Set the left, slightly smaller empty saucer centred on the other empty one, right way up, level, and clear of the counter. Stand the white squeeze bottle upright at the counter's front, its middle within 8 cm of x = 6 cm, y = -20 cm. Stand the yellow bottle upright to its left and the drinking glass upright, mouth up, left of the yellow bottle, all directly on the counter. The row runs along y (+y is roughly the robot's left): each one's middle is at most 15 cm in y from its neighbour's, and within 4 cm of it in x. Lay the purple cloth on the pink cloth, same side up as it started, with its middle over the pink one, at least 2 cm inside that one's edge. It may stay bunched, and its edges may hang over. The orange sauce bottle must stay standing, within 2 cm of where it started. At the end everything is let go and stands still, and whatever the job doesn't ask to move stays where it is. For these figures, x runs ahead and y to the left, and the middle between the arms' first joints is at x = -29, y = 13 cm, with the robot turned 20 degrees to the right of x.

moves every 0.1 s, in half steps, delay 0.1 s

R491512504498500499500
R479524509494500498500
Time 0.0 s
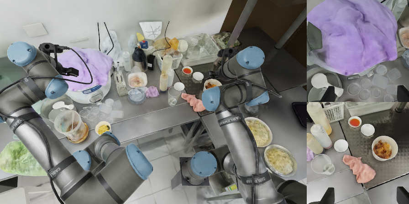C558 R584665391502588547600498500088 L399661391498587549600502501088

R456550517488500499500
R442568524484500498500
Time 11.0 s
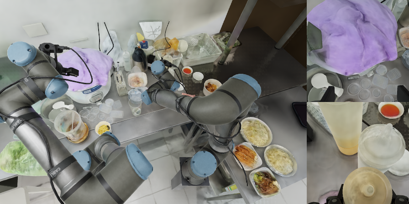C558 R526735446522587545590500457055 L399661391498587549600502501088

R500500500500500500460
hold
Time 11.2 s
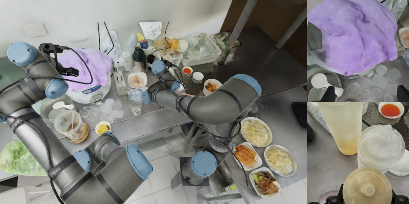C558 R527734446521587545590500457055 L399661391498587549600502501088

hold
R502488492
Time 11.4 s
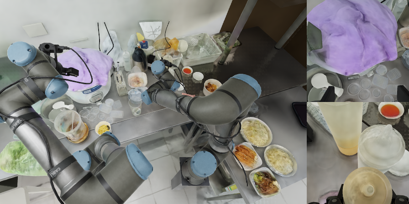C558 R526734446521587545591500457055 L399661391498587549600502501088

R504476486
R507454465
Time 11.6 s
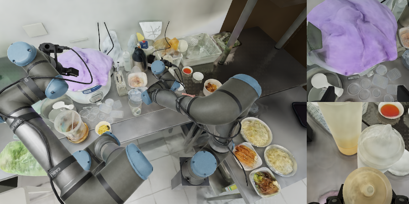C558 R527734445522587545590500457055 L399661391498587549600502501088

R508444448
R491446419
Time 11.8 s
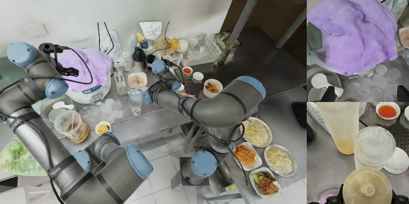C558 R528728441522587545590500457055 L399661391498587549600502501088

R471456405
R442474391
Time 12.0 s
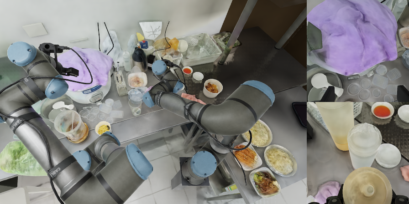C558 R526725435522587545590500457055 L399661391498587549600502501088

R429482392
R420500398
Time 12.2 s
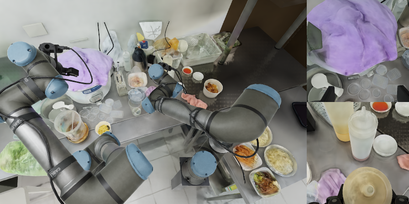C558 R521723425522587545590500457055 L399661391498587549600502501088

R422508405
R436526429
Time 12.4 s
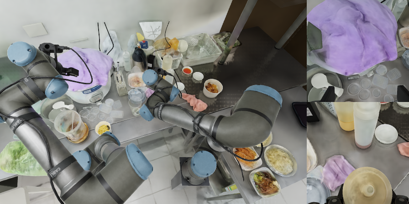C558 R512724414522587545590500457055 L399661391498587549600502501088

R450536447
R472540474
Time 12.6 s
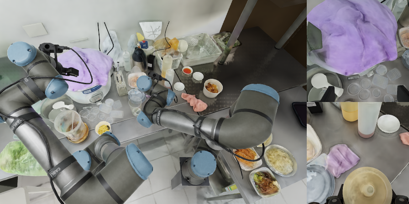C558 R508726409521587545590500457055 L399661391498587549600502501088

R481538485
R495532497
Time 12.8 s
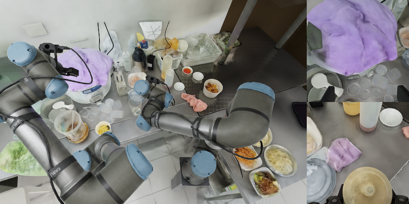C558 R506729407521587545590500457055 L399661391498587549600502501088

R497532497
R500520500
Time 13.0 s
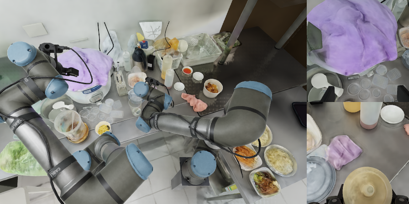C558 R505733407521587545590500457055 L399661391498587549600502501088

R498512499
R500500500500500500527
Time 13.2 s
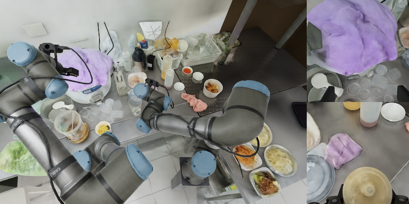C558 R505734406521587545590500457055 L399661391498587549600502501088

R500498500500500500527
R500498500500500500527
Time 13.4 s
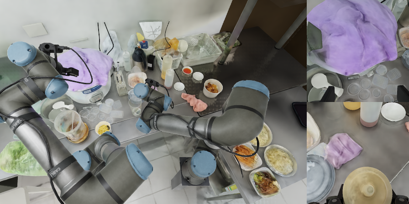C558 R505734406522587545590499457062 L399661391498587549600502501088

R499496502500500500521
R499498502500500500509
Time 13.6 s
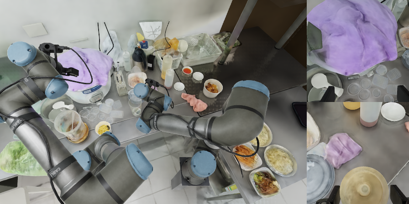C558 R505734406522587545590500457082 L399661391498587549600502501088

hold
hold
